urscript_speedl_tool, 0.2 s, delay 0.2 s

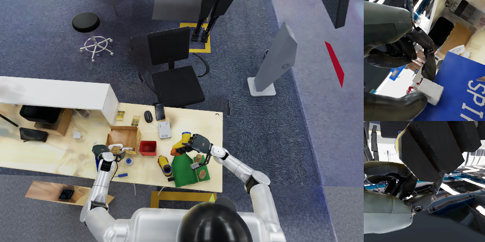R 54 1094 395, -68 59 43, -65 -76 0, 54, tips 23 86 132, 2 163 142, -23 94 76, -48 99 82, -69 120 74. L -475 1231 365, -51 84 -16, 34 3 -94, 15, tips 20 -66 81, 8 -129 135, -18 -101 65, -33 -120 76, -54 -128 64. Camera 1357, 2 89 45, 100 -2 0

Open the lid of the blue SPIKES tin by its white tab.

speedl(in_tool([0.000, 0.000, 0.000, 0.00, 0.00, 0.00]), a=5) # right
rq_move(242) # right
set_thumb([0.000, 0.000, 0.000]) # right
set_index([0.000, 0.000, 0.000]) # right
set_middle([0.000, 0.000, 0.000]) # right
set_ring([0.000, 0.000, 0.000]) # right
set_little([0.000, 0.000, 0.000]) # right
speedl(in_tool([0.017, 0.002, -0.014, 0.01, -0.26, 0.04]), a=5) # left
rq_move(255) # left
set_thumb([0.000, 0.000, 0.000]) # left
set_index([0.000, 0.000, 0.000]) # left
set_middle([0.000, 0.000, 0.000]) # left
set_ring([0.000, 0.000, 0.000]) # left
set_little([0.000, 0.000, 0.000]) # left
